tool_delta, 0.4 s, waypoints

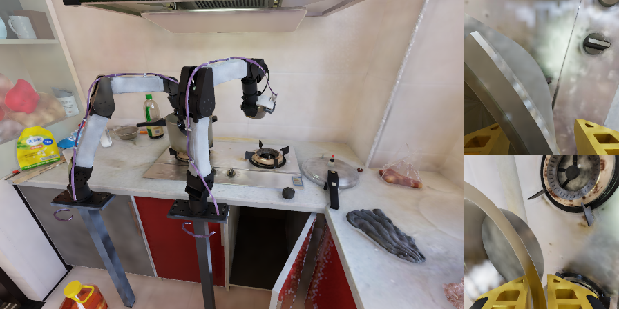R 89 277 885, 16 84 51, -25 54 -80, 8. L -188 371 892, 31 95 8, 13 5 -99, 46. Camera 542, 0 48 88, 100 0 0

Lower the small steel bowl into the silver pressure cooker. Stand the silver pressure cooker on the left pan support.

R413466465516489452492 L508520480479498483533
